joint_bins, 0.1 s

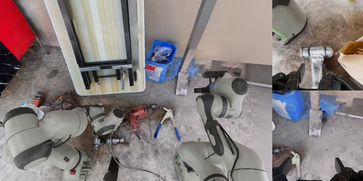R joints -3 -63 -8 -161 -3 126 -9, 347 -436 394, 48 0 -88, 2 -100 1, 88. L joints -30 -12 -27 -166 -1 127 -148, 132 221 80, -19 44 -88, 98 8 -17, 39. Camera -159 -46 1240, 51 2 -86, 1 -100 -1

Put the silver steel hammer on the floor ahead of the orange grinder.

128 128 128 128 128 128 128 255 127 126 129 126 126 131 131 130
